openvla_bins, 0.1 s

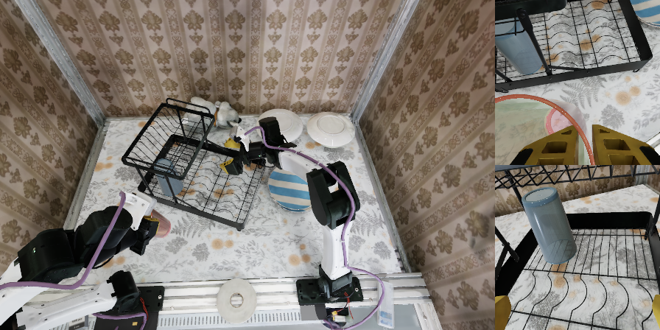R -76 -36 939, -95 12 28, 10 -73 67, 97. L -243 144 691, 33 -15 93, 89 37 -26, 9. Camera 924, 1 -56 -83

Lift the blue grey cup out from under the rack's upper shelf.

121 131 132 138 120 122 255 128 128 128 128 128 128 0
